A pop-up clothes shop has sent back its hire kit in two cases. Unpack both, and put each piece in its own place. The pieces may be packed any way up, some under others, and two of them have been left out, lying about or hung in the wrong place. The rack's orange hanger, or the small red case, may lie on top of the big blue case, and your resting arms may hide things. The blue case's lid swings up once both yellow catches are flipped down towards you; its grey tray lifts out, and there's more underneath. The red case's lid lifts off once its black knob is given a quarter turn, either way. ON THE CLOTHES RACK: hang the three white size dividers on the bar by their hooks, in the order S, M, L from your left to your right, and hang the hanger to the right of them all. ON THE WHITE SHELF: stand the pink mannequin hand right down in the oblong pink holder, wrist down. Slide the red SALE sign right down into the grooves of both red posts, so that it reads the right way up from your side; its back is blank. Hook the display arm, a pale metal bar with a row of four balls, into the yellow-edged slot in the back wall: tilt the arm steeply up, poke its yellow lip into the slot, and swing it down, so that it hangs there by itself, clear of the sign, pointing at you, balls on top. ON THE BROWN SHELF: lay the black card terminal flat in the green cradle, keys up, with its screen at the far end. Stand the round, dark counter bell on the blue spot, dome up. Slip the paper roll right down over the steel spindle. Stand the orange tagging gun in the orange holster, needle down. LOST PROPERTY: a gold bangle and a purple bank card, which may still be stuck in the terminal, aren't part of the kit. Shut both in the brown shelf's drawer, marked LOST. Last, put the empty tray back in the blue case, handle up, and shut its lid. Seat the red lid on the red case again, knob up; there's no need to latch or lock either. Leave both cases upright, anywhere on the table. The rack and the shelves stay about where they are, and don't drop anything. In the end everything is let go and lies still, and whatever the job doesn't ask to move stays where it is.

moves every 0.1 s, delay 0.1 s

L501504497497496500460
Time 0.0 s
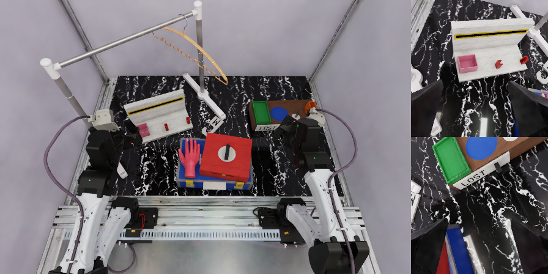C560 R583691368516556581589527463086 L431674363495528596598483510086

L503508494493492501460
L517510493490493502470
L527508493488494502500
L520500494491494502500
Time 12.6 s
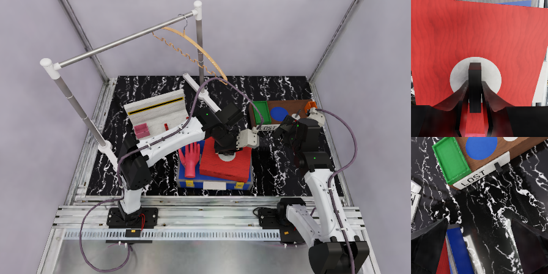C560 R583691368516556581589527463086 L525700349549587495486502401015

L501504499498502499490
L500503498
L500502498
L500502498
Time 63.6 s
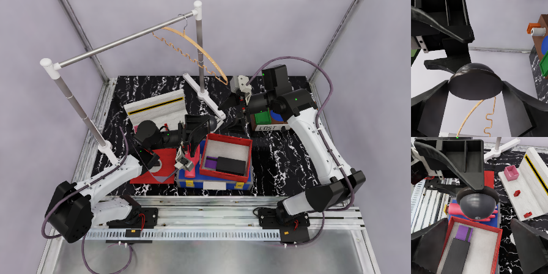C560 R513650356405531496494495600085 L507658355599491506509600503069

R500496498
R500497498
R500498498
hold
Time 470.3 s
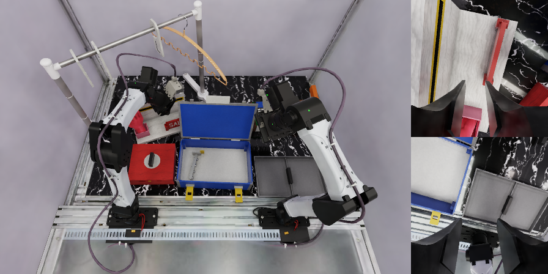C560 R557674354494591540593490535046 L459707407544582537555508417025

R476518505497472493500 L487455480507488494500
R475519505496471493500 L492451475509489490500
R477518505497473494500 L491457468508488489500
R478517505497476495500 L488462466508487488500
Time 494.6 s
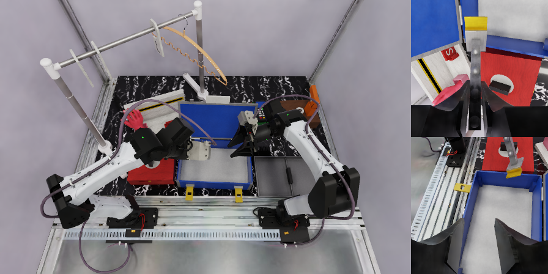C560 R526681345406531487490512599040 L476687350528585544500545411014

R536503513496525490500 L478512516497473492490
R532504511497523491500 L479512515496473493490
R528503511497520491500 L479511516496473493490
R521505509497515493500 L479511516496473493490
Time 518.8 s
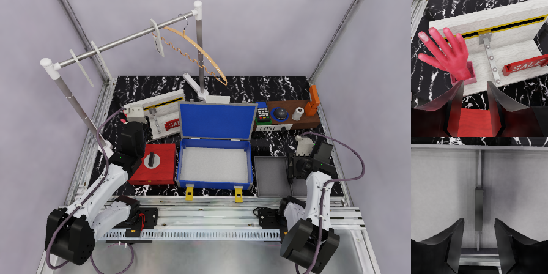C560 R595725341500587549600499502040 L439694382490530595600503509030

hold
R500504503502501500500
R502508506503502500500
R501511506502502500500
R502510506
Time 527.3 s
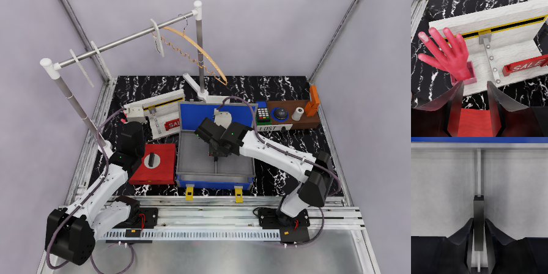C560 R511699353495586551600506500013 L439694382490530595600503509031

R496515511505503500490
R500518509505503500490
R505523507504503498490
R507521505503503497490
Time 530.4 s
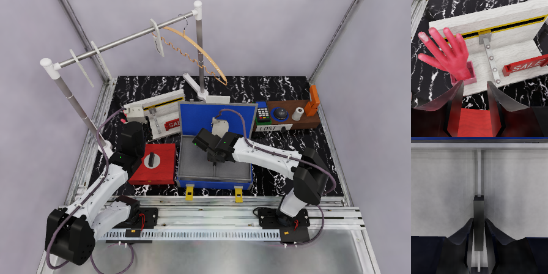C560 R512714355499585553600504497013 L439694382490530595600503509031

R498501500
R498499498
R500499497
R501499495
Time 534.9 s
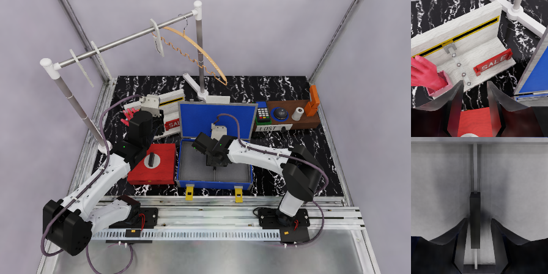C560 R514723352504589545600497497030 L460683383516535592598505481031

R501470497 L543481497496520504500
R503466499503499500500 L542481496495520504500
R504464499504498501500 L543481496495520504500
R505462499505497501500 L542481496495520504500
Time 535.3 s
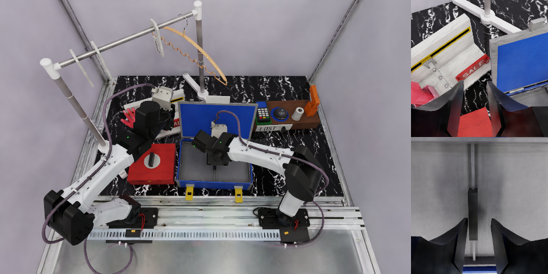C560 R514718352504589545600497497030 L473675384532538587593506464031

R515461502507495501500 L542482495495520504500
R524462504509494501500 L542483494495521504500
R533463506510493501500 L542482493495521504500
R542468505510494500500 L541483493495521503500
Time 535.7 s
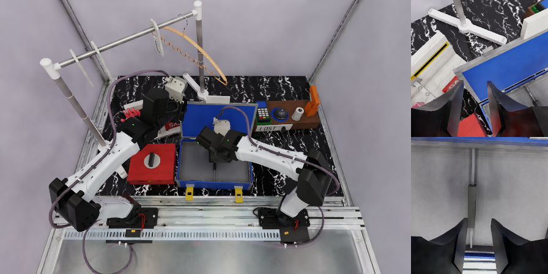C560 R518708352498587550600501503030 L485667384546541579585506447031

R545473506510494499500 L539484493495521503500
R544476506510494498500 L537486494495521503500
R542476506510494498500 L539487494494525503500
R541476506510494499500 L541488494493528503500
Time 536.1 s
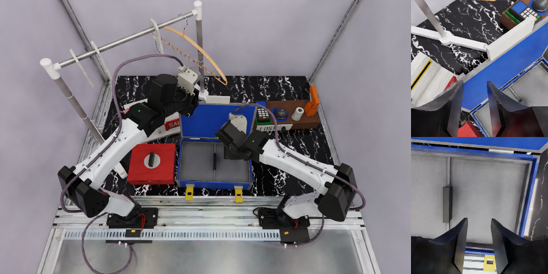C560 R532701354495582557600502506030 L497660386559543568574505433031

R532480504508495499500 L538492496492530502500
R525485503506496499500 L533496497491531502500
R512491501504497499500 L524503499490530501500
R506497500 L516505502490528501500
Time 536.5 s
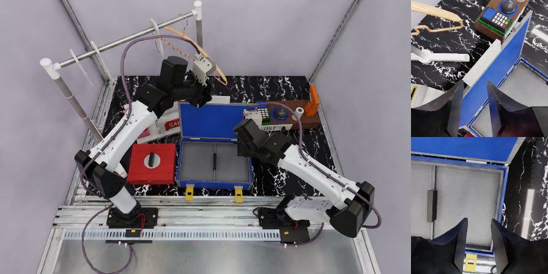C560 R540696355493578562600502508030 L509656388575546548554501416031

R502499500 L509507496492521501500
R501498500 L506507494493517501500
R501498501 L504505493494514500500
R501498501 L503500498496512499500
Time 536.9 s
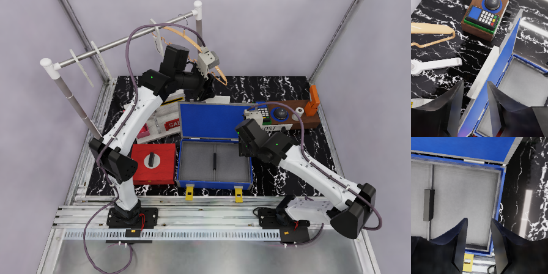C560 R541696355493579561600501509030 L511657391581549533540495409031

R501497501 L502502498497509500500
R501497501 L500504498497506500500
R500497501 L501502497498505500500
L501499500499504499500
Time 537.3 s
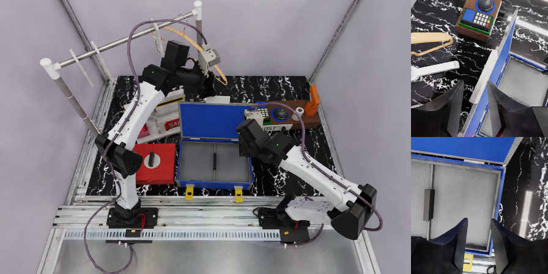C560 R541696355493578562599501510030 L512657392583548529536494407031

L501497503500503499500
L500499502
L500501500499503500500
L500502497499503500500
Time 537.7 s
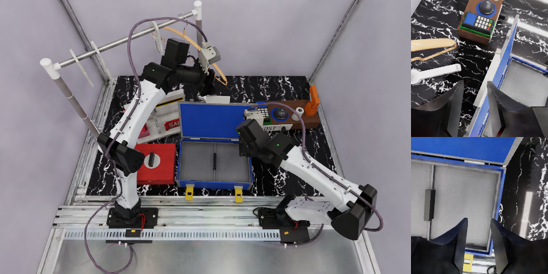C560 R541695355493578562599501510030 L512656395583547529536495407031

L499502495498503500500
L499502495498503500500
L499502495498503500500
L499502496
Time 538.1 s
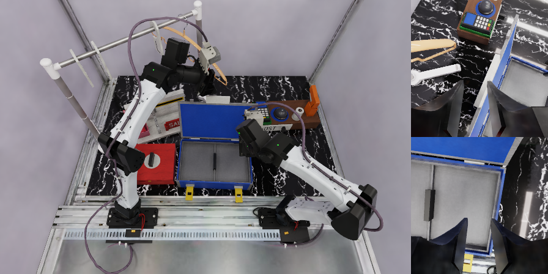C560 R541695355493578562599501510030 L512656394584547528534495406031

L500501497
hold
hold
hold
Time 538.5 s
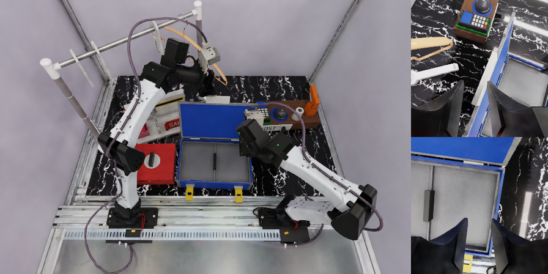C560 R541695355493578563600501510030 L512656393584547526533494406031

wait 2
L500503502501499500500
L500507503502499499500
L500511502
L498512499
L498502497504499498500
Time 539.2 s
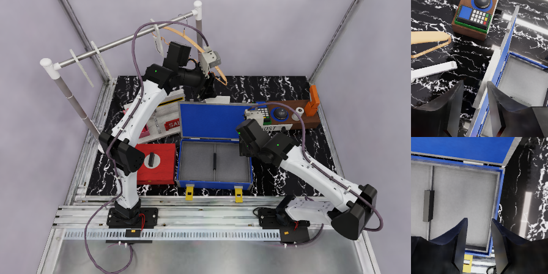C560 R541696355493578563600501510030 L513663394583550524532491406031

L497495497505499498500
L498493498506499498500
L498495497505499498500
L498498496506499498500
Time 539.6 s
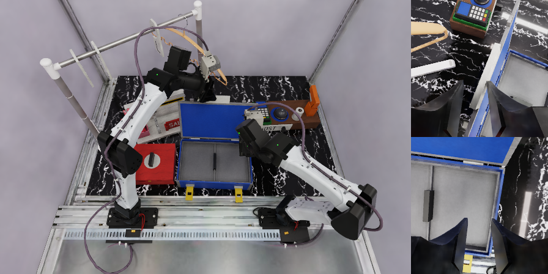C560 R541696355493578563600501510030 L512666393584549524532491406031

L499498496506499498500
L500492492511500497500
L500485488515502496500
L499480475521504496500
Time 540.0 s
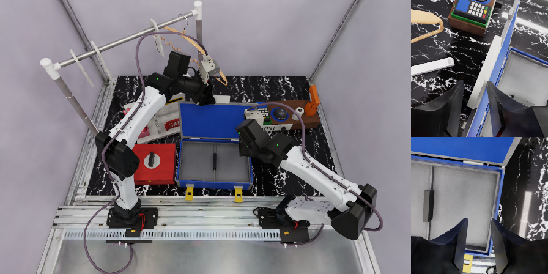C560 R541696355493578563600501510030 L511669391584549524532492406031

L502473464526506496500
L503474468523505496500
L503477463522507497500
L504481461523508497500
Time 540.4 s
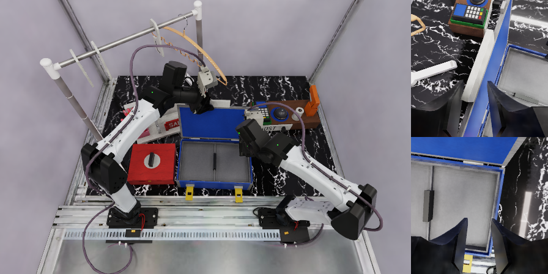C560 R541696355493578563600501510030 L510665383586543528527509404031

L503489462520508498500
L503493456520509499500
L503497455521509499500
L502499462519508499500
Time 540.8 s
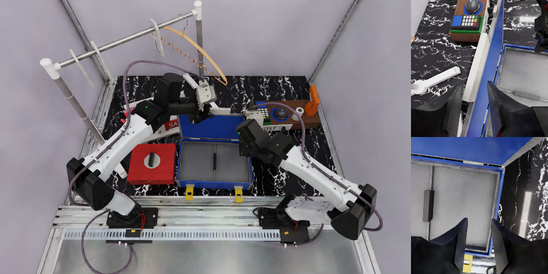C560 R541696355493578563600501510030 L510665371588538529519527406031

L502504459519508500500
L502508460520508501500
L502509467517506501500
L501514464517507503500
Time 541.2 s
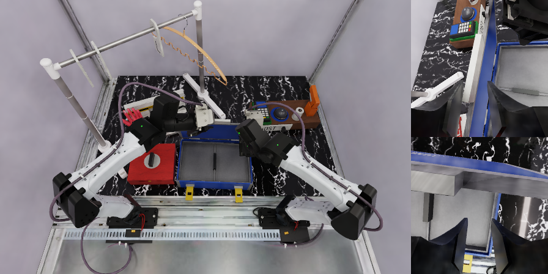C560 R541696355493578563600501510030 L510667359590534526510544411031

L501517466519506503500
L500518467516506503500
L500526458514508505500
R500501504 L500533452513509507500
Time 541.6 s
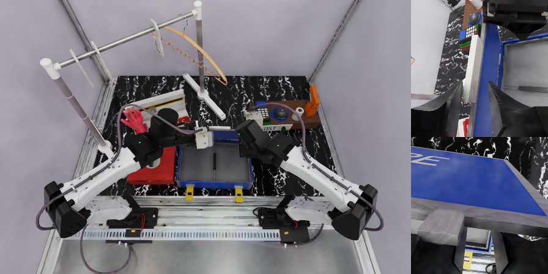C560 R541695353492579561599500512031 L509668355590528533509563423033

R501501506 L501535454509510508500
R501502507501503501500 L501543450508511510500
R502504509501504500500 L501549451509511512500
R502504510502504500500 L501552457506509512500
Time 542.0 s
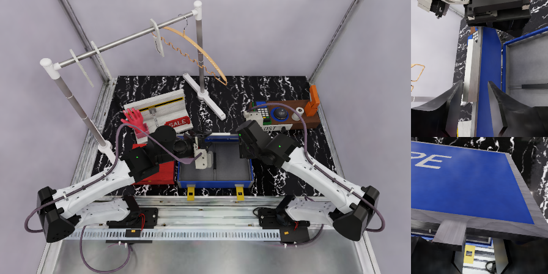C560 R540694353490579561599502513031 L510672343592525531501575434032

R502504509502504500500 L498555465509506513500
R503504507501504499500 L495541481516500508500
R503505505500503499500 L494527490516498504500
R503505503 L496524488519499503500
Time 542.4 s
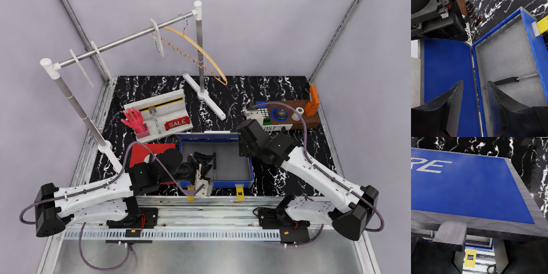C560 R540694354491577563599502512031 L510688332590537522483578439032

R504505502 L498521491521498501500
R504506501 L498518494518497500500
R504506501 L498524492517498501500
R504506500 L498524497518496501500
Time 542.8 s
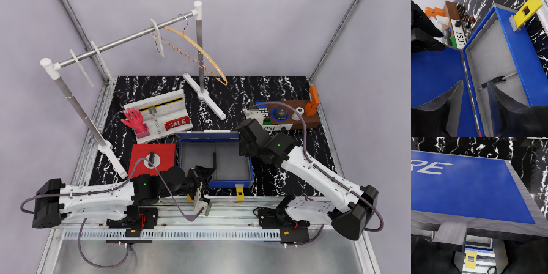C560 R540694355491577563599503511031 L510698325589539523474585455032

R504506499 L498521498515496500500
R504506499 L498523497514497501500
R504506499 L497518500513496500500
R504506499 L498517500514496499500
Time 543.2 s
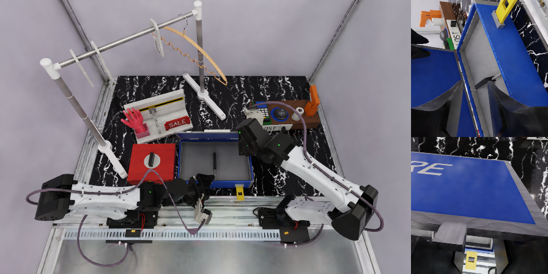C560 R540694355491577563599503511031 L510708323587541526469589466032

R504506498 L498521500514497500500
R504506498 L496520503513496500500
R504506498 L496515504512496499500
R504506498 L496509503511496497500
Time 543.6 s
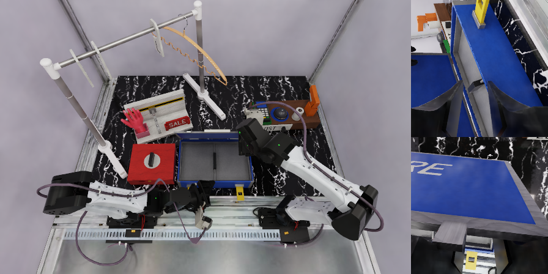C560 R540694355491577563599503511031 L510717321585544529462589476032

R504506498 L496506503508496497500
R504506498 L494504503506496498500
R504506498 L493503504504496498500
R504506498 L492504503503496499500
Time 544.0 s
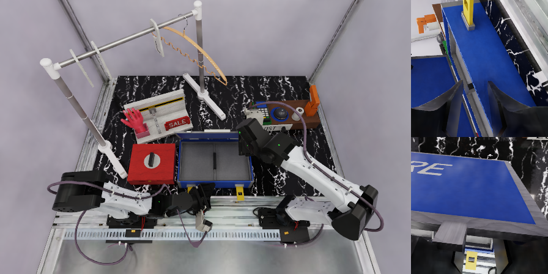C560 R540694355491577563599503511031 L510720321584543531460590482032

R504506498 L491508502503497500500
R504506498 L491509502502497501500
R504506499 L491508502502497501500
R504506498 L492505502502497500500
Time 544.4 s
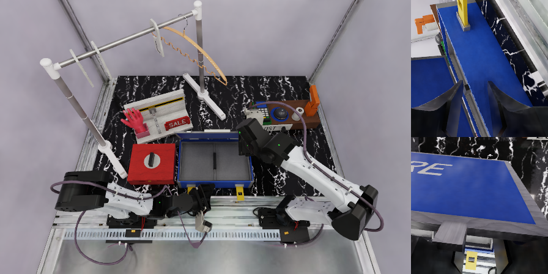C560 R540694355491577563599503511031 L510723321583545532458589483032

R504506498 L492503502502497499500
R504506498 L492502503502497498500
R504506498 L492501503502496498500
R504506498 L492501503502496498500
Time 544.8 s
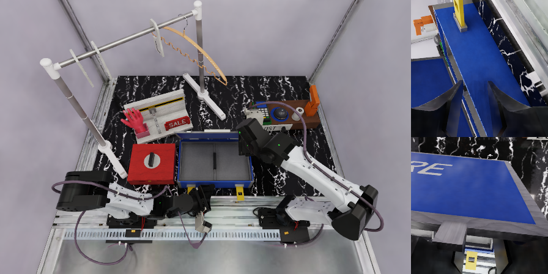C560 R540694355491577563599503511031 L510723321583546531457589483032

R504506498 L492500503502496498500
R504506498 L493500503501497498500
R504506498 L496499503
R504506498 L499497502
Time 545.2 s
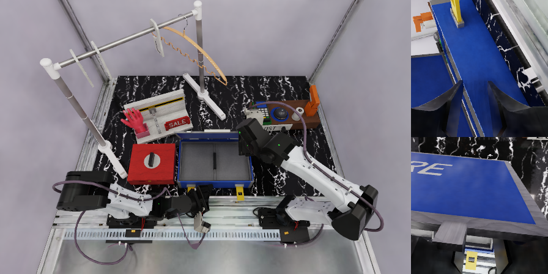C560 R540694355491577563599503511031 L508724321583545534458589484032

R504506498 L500497501
R504506498
R504506498
R504506498
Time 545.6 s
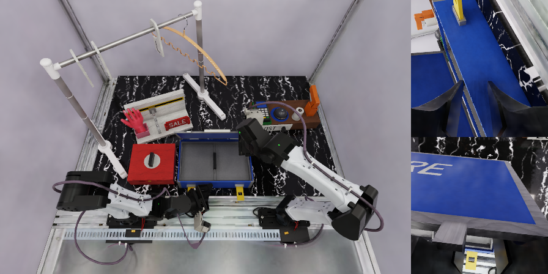C560 R540694355491577563599503511031 L508723321583544535459590484032

R504506498
R504506498
R504506498
R504506498
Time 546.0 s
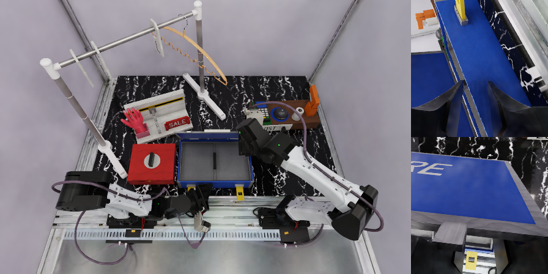C560 R540694355491577563599503511031 L508723321583543535460590483032

R504506498 L493506498495500507500
R504506498 L487511497491499512500
R504506498 L486497497484498512500
R504506498 L490482497480497510500
R504506498 L496461498476496505500
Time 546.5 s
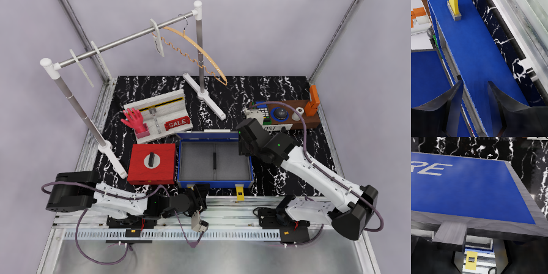C560 R540694355491577563599503511031 L505722321581549533457587476032

R504506498 L497451497473496502500
R504506498 L496449496471496502500
R504506498 L496448496471496501500
R504506498 L497447497471497500500
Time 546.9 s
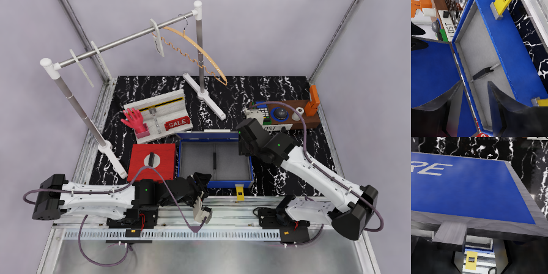C560 R540694355491577563599503511031 L507698323583549526467581451032

R504506498 L499446499471497499500
R504506498 L500448505472496498500
R504506498 L502451510472495497500
R504506498 L503459519474493496500
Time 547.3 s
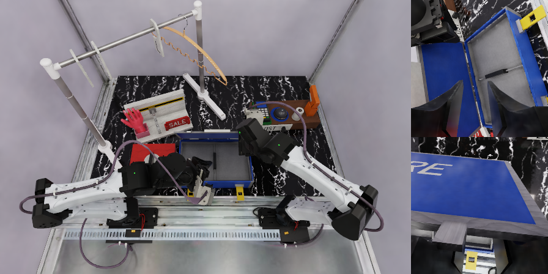C560 R540694355491577563599503511031 L508676327585547522479570431032

R504506498 L503464526476492495500
R504506498 L503471530479492495500
R504506498 L504477528483493495500
R504506498 L504483523486495496500
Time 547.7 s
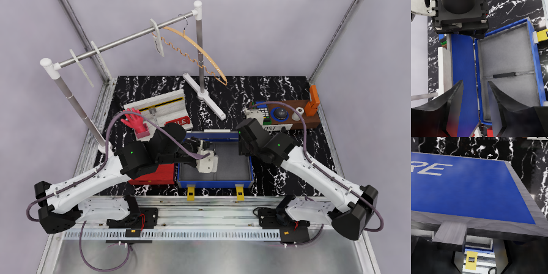C560 R540694355491577563599503511031 L508666339585546526495556417032

R504506498 L504490511489498498500
R504506498 L504491509491499498500
R504506498 L504491509493499498500
R504506498 L503491512494498498500
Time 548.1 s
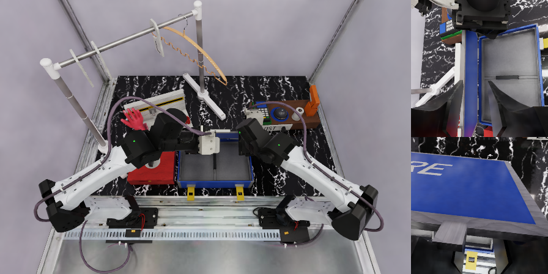C560 R540694355491577563599503511031 L509663344585546526500549413032

R504506498 L503491512495498498500
R504507498 L503492508495499498500
R504506498 L503493504496501499500
R504506498 L503493503497501499500
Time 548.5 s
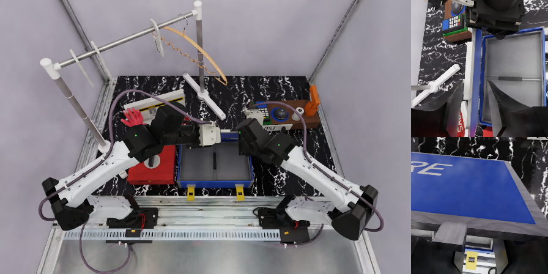C560 R540694355491577564599503511031 L509662349584546528505546411032

R504506498 L503493504
R504506498 L502493506498500499500
R504506498 L502492507
R504506498 L502493504
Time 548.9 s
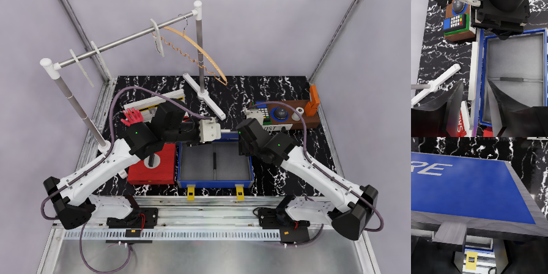C560 R540694355491577564599503511031 L509662351584546529507545411032

R504506498 L503493502
R504506498 L503495499
R504506498 L503495499
R504506498 L502496499
R504506498 L502495499
